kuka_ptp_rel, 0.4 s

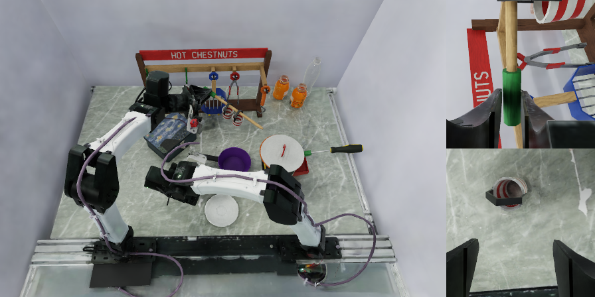R joints 74 121 103 -60 27 92, 172 125 100, 50 4 -87, -31 -93 -22, 63. L joints -20 100 78 -2 52 101, 445 34 279, 29 -93 -24, -20 19 -96, 15. Camera -175 17 953, 52 -4 -85, -2 -100 3

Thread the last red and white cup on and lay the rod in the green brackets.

R: PTP_REL {A1 0.10, A2 4.34, A3 5.26, A4 -1.21, A5 1.06, A6 1.36}
R: GRIP(63.9)
L: GRIP(0.0)
